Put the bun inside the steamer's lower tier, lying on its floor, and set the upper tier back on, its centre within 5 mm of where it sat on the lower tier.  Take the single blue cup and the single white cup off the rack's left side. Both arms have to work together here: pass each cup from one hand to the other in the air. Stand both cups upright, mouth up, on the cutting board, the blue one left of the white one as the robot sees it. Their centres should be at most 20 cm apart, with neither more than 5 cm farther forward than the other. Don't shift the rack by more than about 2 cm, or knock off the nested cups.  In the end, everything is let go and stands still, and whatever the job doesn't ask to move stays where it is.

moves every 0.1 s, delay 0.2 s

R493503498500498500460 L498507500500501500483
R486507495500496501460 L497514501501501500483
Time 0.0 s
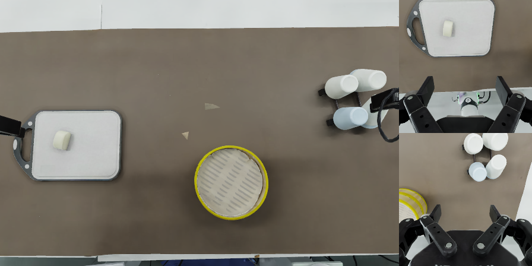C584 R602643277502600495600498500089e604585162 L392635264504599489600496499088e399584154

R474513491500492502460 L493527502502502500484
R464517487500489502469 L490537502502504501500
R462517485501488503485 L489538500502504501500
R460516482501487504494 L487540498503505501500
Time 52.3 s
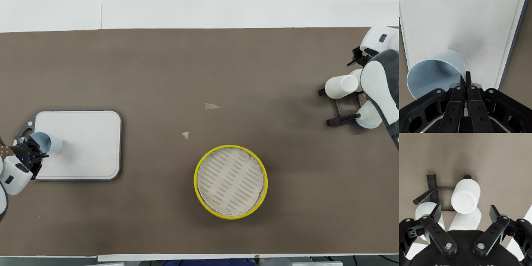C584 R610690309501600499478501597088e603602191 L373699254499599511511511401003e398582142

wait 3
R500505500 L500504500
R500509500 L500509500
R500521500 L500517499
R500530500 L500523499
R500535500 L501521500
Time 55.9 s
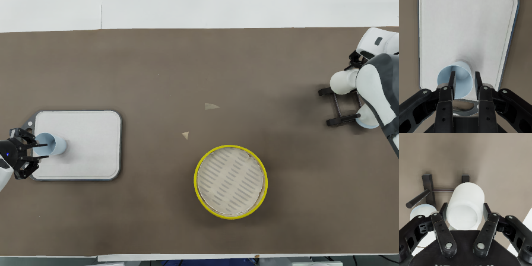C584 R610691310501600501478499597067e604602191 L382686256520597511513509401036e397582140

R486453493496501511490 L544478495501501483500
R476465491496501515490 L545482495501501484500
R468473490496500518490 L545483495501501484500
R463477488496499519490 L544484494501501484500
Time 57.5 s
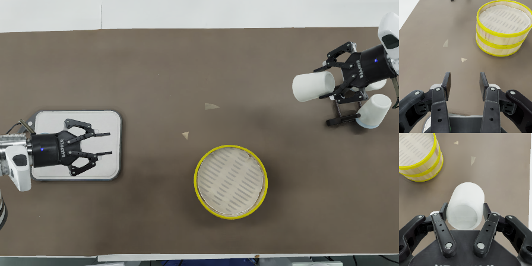C584 R570665297443581491483499599067e606596184 L438666261581557514513504401045e397582141

R456490480499501520490 L542493496500502484500
R455489479499501520490 L543493496500502483500
R457489480499501520490 L542493496500502484500
R456489480499501520490 L543494497500502484500
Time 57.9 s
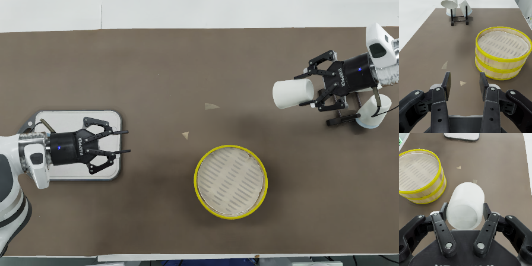C584 R556663292428569488484500599067e606595182 L452662262590541514514503401045e398583145

R456488481500501520490 L545493497500502484500
R457488481500502520490 L545493497500502484500
R457488481500502520490 L544493497500502484500
R457487481499502520490 L543492497500502485500
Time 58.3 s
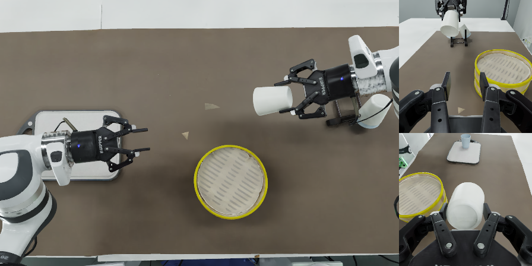C584 R542662287417554487484500599067e605594181 L465659263596524513513502401045e400583150

R458487482499502520490 L541492498500502485500
R457487482499503520490 L533493498500502488500
R456487483500503520490 L526495499500502491500
R456488483500503519490 L520495499500502493500
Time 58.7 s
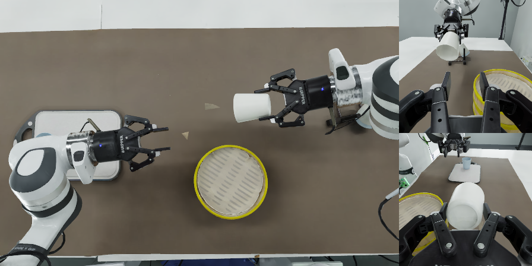C584 R529660282408536486485501599067e604594180 L478657263599508513513500401045e403584155

R458488485500503517490 L513496499500502496500
R463489488500503515490 L508497498500502498500
R469490491500503513490 L504497497
R475491494500502512490 L502497497
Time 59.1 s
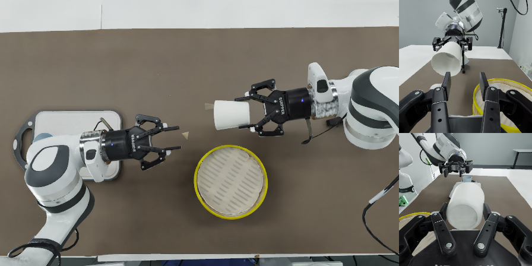C584 R515658277403519487487501599067e602594180 L484656264599501512512500401045e405585159

R480492497501502510490 L502498496
R485492499501502509490 L502499497
R487493501501502508490 L501499497
R488493502501502508490
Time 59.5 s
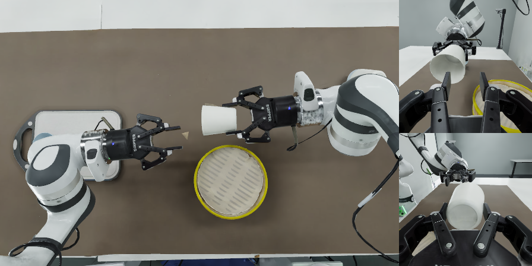C584 R508657273401510487487502599067e601594180 L485655264599500511511500401045e405586159

R487494502501502508490
R487494502501502508490 L498500500
R487495502501501507490 L498500500
R488495502502501507490
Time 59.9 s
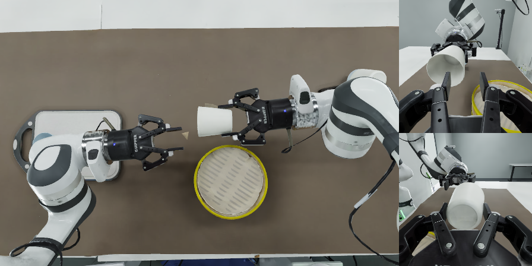C584 R506657272401506488488502599067e600594180 L485655263599500511511500401045e405586159

R491494503502501506490
R494494504502501505490
R496494505501501505490
R496494505501501505490
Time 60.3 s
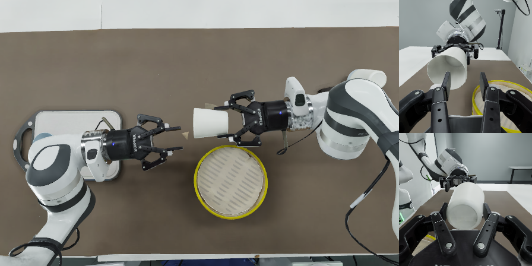C584 R503657272401504488488502599067e600594180 L485655263599500511511500401045e405586159

R496494505501501505490
R496494505501501505490
R497496504501501504490
R498497503
R500497502
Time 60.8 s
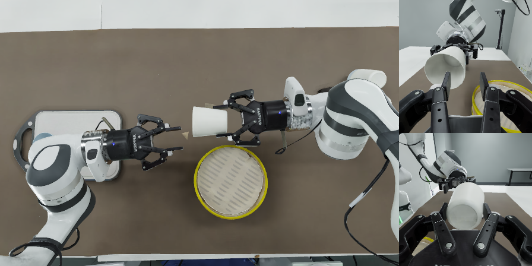C584 R503656272401502489489501599067e600594181 L485655263599500511511500401045e405586159

R501498501
R501498502
R500498502
hold
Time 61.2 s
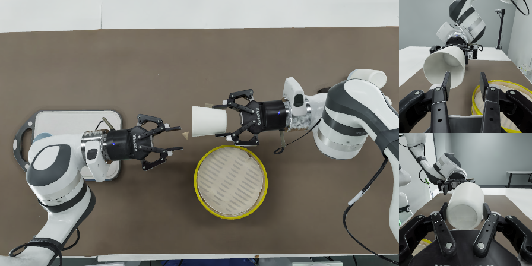C584 R502656272401500490490501599067e600594181 L485655263599500511511500401045e405586159

hold
hold
hold
hold
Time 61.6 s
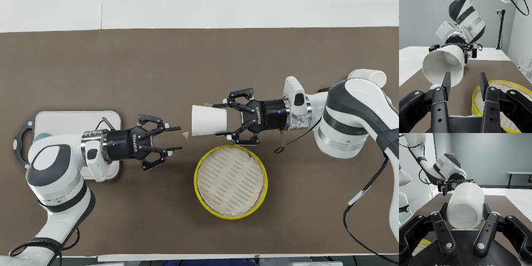C584 R502655273401500490490500599067e600594181 L485655263599500511511500401045e405586159

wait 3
L505500502
L510500504
L522501507500501500500
L532501510
L537501513
L538501515
L531501515
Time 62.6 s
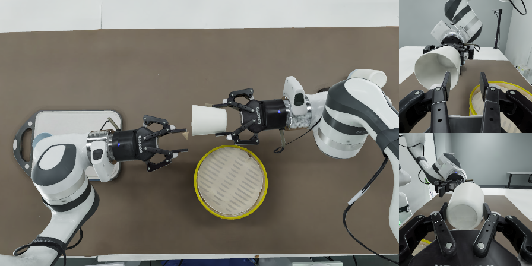C584 R502655273401500490490500599067e600595181 L489655262600501508508500400045e406586160

L522500514
L514499514
L508498513
L506498512
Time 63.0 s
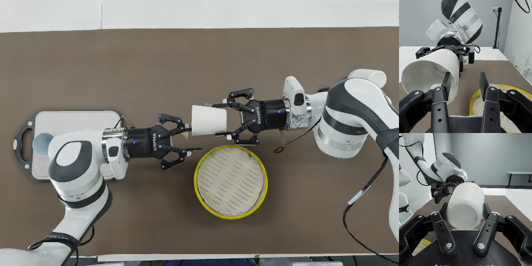C584 R502655273401500490490500599067e600595181 L497656263600501507507500400045e408587162

L506498511
L506499511500498499460
L506499511500498499460
L506499509500498499460
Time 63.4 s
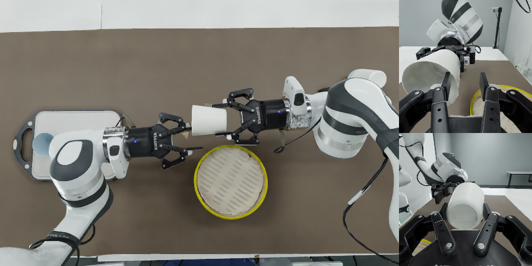C584 R502655273401500490490500599067e600595181 L497656264600501507507500400044e409587162

L505500506500499499471
L503501503500499500486
L502500500500500500495
L501500499500500500495
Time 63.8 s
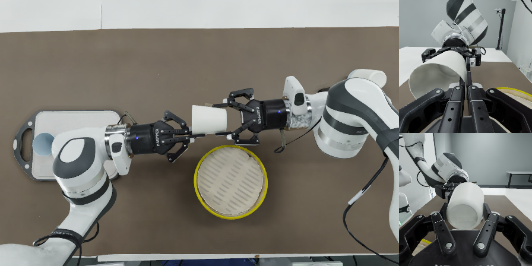C584 R502655273401500490490500599067e600595181 L498656266600500509509499400005e409588164

L501500499500500500495
hold
hold
hold
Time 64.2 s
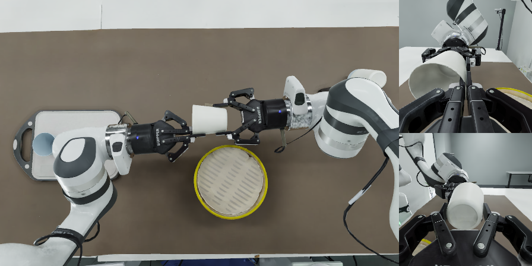C584 R503655273401500490490500599066e600595181 L499656266600500509509499400005e409588164

hold
R499500498501500500523
R499500498501500500523
R499500498501500500523
R499501499500500500517
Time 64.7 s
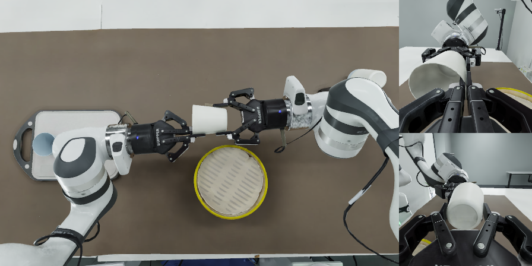C584 R503655273401500490490500599069e600595181 L499656266600500509509499400004e409588164

R501501500500500499505 L497499501
R503502501 L495499502
R503502501 L495499502
R503502501 L496499501
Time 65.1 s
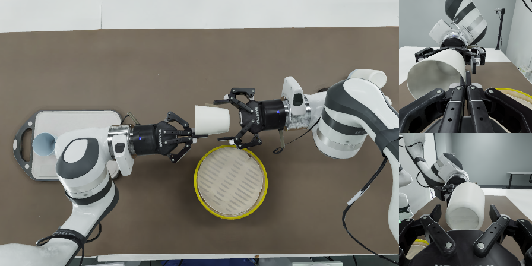C584 R501655272401499489489500599088e599595181 L500656266600501509509499400003e410588164

R503502501 L497499500
R503501501 L498499500
R503501500 L498499499
R502501500 L499499499
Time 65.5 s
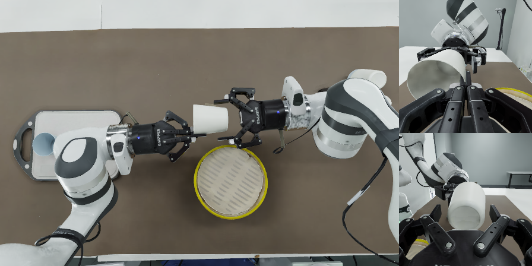C584 R502655273401500489489500599088e599595181 L499656266600501509509499400003e410588164

R509499500 L493501497501501503496
R515498500 L486503496500501505496
R527496501 L473507495500500511496
R536493499 L461510492500500517496
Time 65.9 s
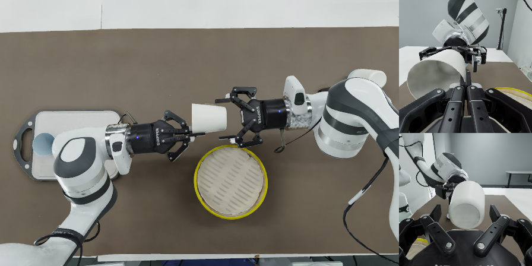C584 R503655274400500490490500600088e600595181 L498656267599501510510499401003e409588164

R535491496 L461507490499500517496
R529491494 L457504487498500518496
R522492492 L455506484498499519496
R516493490 L456507484498499518496
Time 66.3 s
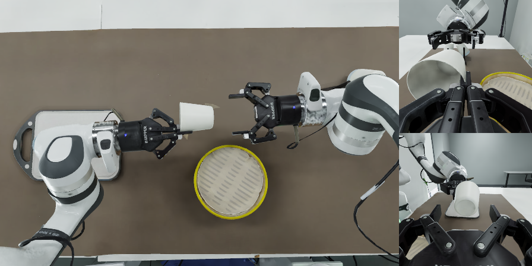C584 R512655277400500492492500600088e602594181 L489660268599514510510501401003e407587161

R510495489 L454508483498499519496
R506495489 L452510483498499520496
R503496489 L456510484498499519496
R502496488 L455509485498498519496
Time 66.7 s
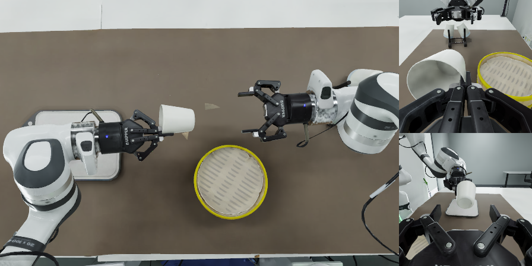C584 R517654277400500492492500600088e603594181 L476662267594531511511502401003e404584155

R502497488 L454510485498498520496
R502497489 L458509485498498519496
R502497491 L456509485499498519496
R502498493 L454510485499498520496
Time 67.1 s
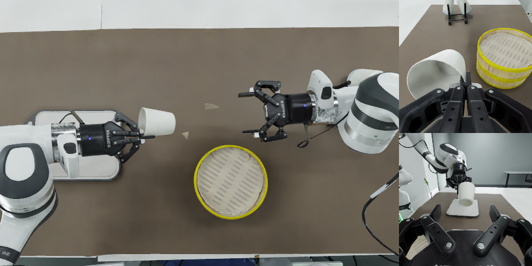C584 R517653276400500491491500600088e603594180 L463666266587549511511503401003e401583150

R502499496 L457509485499498518496
R501500498 L455509485499498519496
L453509485499498520496
L456508486499498518496
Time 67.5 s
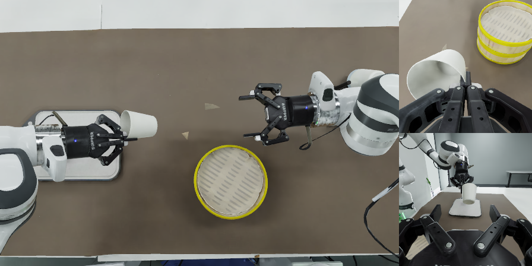C584 R517653274401500489489500599088e603593179 L451669264576564512511504401003e400582145

L456509486499498519496
L454510486499498520496
L458510487499498519496
L457512487500497519496
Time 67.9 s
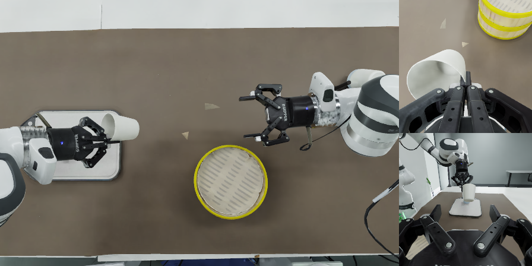C584 R517653274401501489489501599088e603593179 L438672263563577511511505401003e399582142

L456514487500497521496
L461514487500498519496
L462517487500498520496
L461521487500498521496
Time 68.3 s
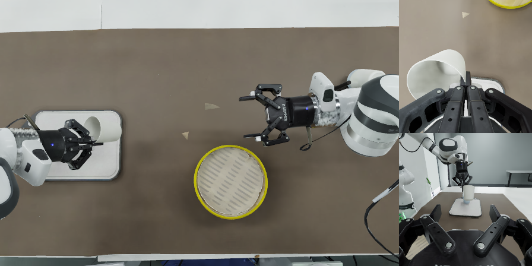C584 R517653274401501489489501599088e603593179 L425677262547588511511506401003e399582140

L466520488500498519496
L469525488500498519496
L471530489500498520496
L474530490501498519496
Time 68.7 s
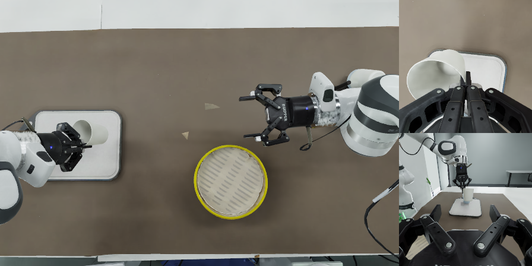C584 R517653274401501489489501599088e603593179 L414683260530595510511507401003e399582140

L478535492501498518496
L479540494500498517496
L482537496500499515496
L486538498500499511496
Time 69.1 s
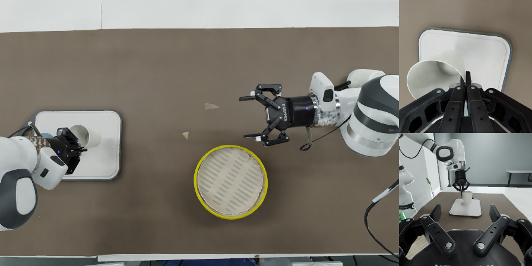C584 R517653274401501489489501599088e603593179 L407692258513599510511509401003e400582140

L490537499500499509496
L492530500501500506496
L495522500501500505496
L496512500501500504496
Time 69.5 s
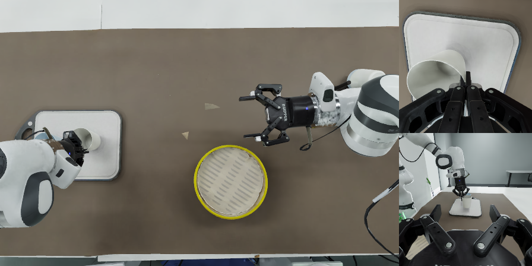C584 R517653274401501489489501599088e603593179 L404702257503599510511509401003e401582145

L496506500501500503496
L496502500
L496502500
L496502499501500503527
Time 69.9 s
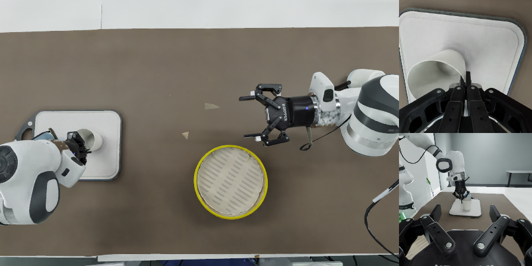C584 R517653274401501489489500599088e603593179 L404706257502600509511509401003e401583147

L497502499501500503527
L497502499501500502527
L499501499500500501515
L499501499
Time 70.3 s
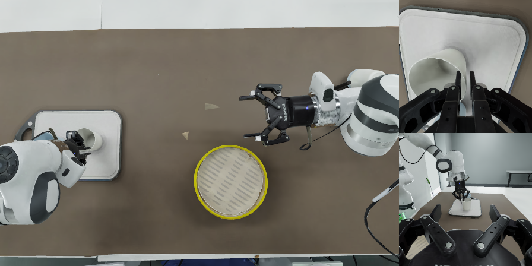C584 R517653274401500489489500599088e603593179 L403706257501599510511510401021e401583147

hold
hold
hold
hold
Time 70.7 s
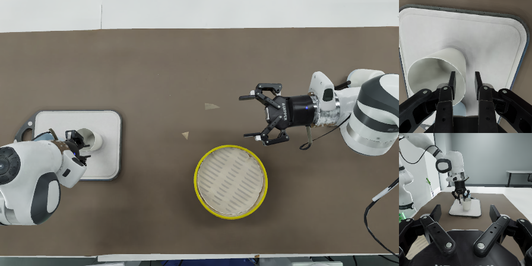C584 R517653275401500489489501599088e603593179 L403707257500599510511510401030e401583147

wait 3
L500492499
L500484499
L500469496
L500455493
L500452491
L501453480
L502457470
L503464466
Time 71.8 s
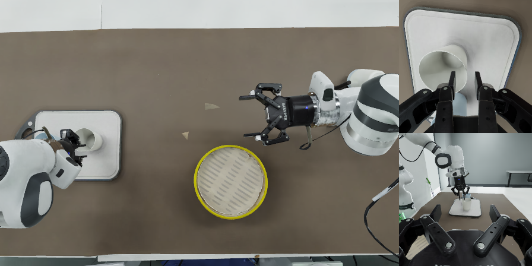C584 R517653275401500489489501599088e603593179 L403698256500600510511510401030e401582142

L504472461
L504480460
L504486462
L504489466
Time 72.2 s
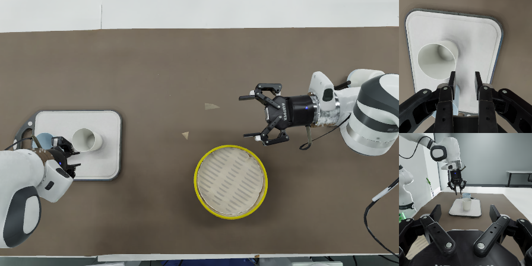C584 R517653275401500489489501599088e603593179 L403689249500600509511509401030e401582131

L504490471
L504491477
L504492480
L504493482
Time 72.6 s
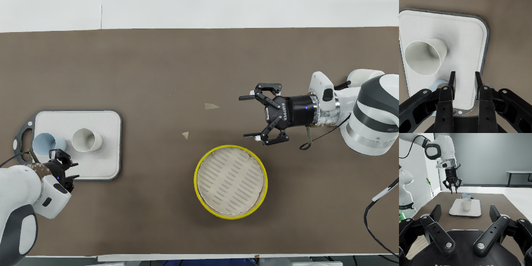C584 R517653275401500489489501599088e603593179 L404687242499600509511509401030e401583122

L505493482
L505492482
L505492482
L505492484
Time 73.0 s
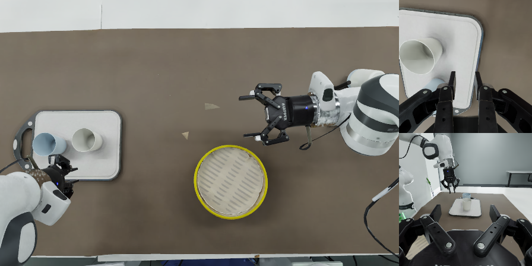C584 R517653275401500489489501599088e603593179 L404686239499600509511509401030e401583118

L504493486
L504493489
L504494491
L504494492
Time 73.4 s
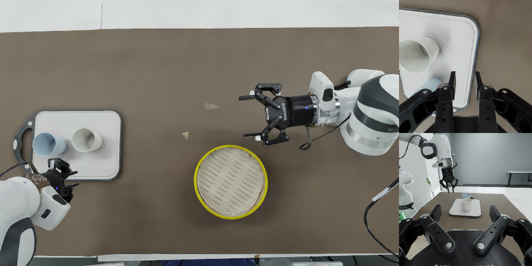C584 R517653275401500489489501599088e603593179 L404686236499600509511510401030e401584116

L504495492
L504495493
L504496494
L503497496
